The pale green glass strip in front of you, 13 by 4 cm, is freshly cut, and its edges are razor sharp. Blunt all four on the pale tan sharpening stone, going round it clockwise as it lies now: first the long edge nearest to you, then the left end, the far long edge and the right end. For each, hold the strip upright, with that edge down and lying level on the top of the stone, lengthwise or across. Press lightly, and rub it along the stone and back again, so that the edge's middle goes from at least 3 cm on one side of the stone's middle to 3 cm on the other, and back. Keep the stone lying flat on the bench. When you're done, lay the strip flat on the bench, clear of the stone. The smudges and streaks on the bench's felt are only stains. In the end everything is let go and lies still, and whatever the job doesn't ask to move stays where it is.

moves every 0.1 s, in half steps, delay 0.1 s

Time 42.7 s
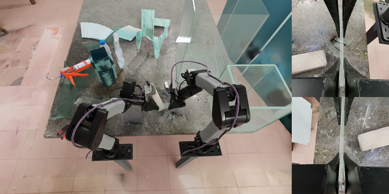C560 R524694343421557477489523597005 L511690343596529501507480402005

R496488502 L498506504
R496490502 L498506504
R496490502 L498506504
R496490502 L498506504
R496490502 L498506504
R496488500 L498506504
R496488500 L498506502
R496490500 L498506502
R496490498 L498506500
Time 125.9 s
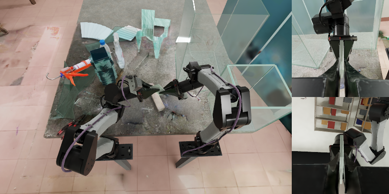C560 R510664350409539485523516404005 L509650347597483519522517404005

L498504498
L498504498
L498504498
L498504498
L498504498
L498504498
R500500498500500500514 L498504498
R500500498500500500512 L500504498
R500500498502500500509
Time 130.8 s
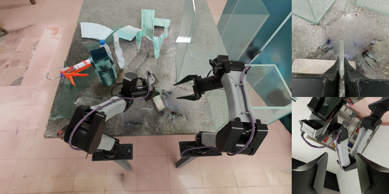C560 R527646340417555509524549416053 L512682362588530536539497408005

R506504499 L512482501509508493496
R504502498 L512482501509508493496
L512482501509508493496
L512482499509508493496
L512482499509508495496
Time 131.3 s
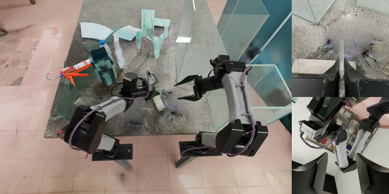C560 R528646340419558510525550417053 L512682362588530536539497408005

L512482499509508495496
L512482499509508495496
L512482499509508495496
L512482499509508495496
L512482499509506495496
L512484499507506495496
L508488499505506494496
L506490499504504496496
L506492499502504496496
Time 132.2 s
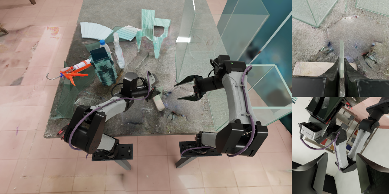C560 R528646340419558510525550417053 L513681362589528536538499408005

L504494498
L504496496
L504496496
L504496496
L511512495
L515530491500506496496
L515542491
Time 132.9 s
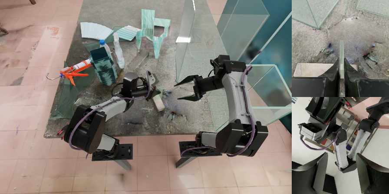C560 R528646340419558510525550417053 L514681362589527536537501407005

L511544493
L503538494496500500496
L499536490492500501496
L492526503496496504496
L486524515498492504496
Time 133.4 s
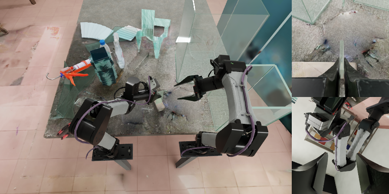C560 R528646340419558510525550417053 L515688361590528534536500407005

L481522528497492506496
L476520542497490506496
L471520553497492506496
L465520567497490506496
L461518572497490508496
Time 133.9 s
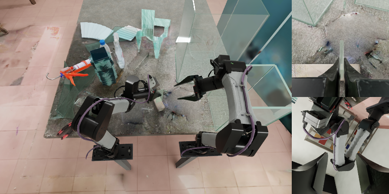C560 R528646340419558510525550417053 L515688363591526533535500406005

L459518572497490508496
L459520570497490508496
L461520569495492508496
L463520567495492508496
L461520567495494508496
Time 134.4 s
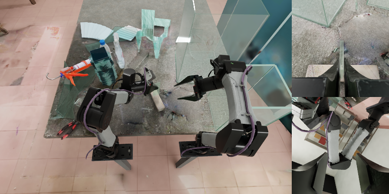C560 R528646340419558510525550417053 L510688376590525535536502407005

L459520564493494507496
L459520564493494507496
L465522553491494505496
L468522543491494505496
L481524514487498505496
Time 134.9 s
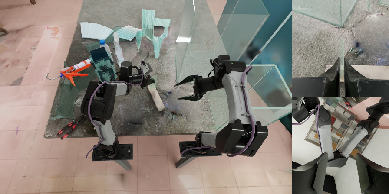C560 R528646340419558510525550417053 L506688387590525536537503407005

L491528493482500502496
L496530478478502502496
L501534466472504499496
L507536452468506499496
L508538440466508499496
L511538427466506499496
L517538411466506499496
L522536402466506499496
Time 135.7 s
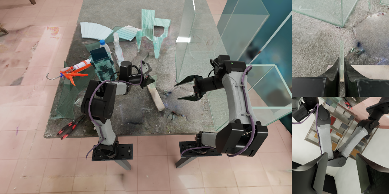C560 R528646340419558510525550417053 L506688387590525536536504407005

L522536404466506501496
L521538408466504501496
L519538409466502503496
L519538409466502503496
L517538409466500503496
